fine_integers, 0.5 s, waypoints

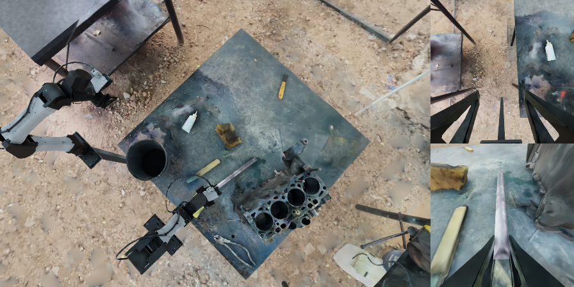R 353 -341 45, 80 -13 -59, -17 -98 -2, 22. L 324 299 263, 53 0 -85, -1 -100 0, 74. Camera 377 -316 1249, 11 11 -99, 70 -72 0
35350,-34092,4513,27341,-2550,13965,2214,32368,29859,26317,-30200,108,-8647,7364

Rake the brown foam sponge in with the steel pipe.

36193,-34175,3291,26976,-1922,14503,0,32362,29857,26340,-30198,120,-8651,7342
